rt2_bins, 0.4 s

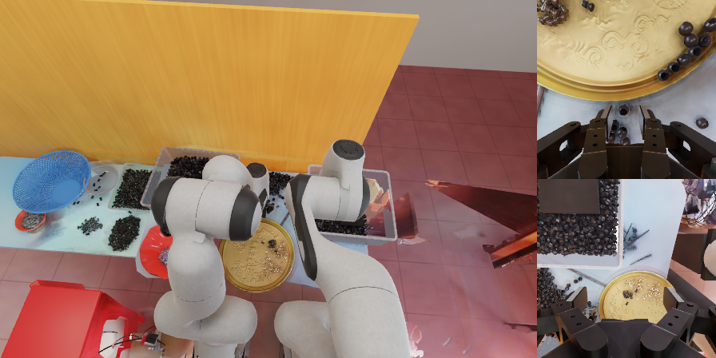R 327 -150 322, 0 2 -100, -100 -1 0, 85. L 441 66 34, 0 0 -100, 9 100 0, 30. Camera -84 -3 1178, 52 3 -86, 7 -100 1

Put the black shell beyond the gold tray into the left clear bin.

0 128 128 128 128 128 128 0 128 128 128 128 128 128 165
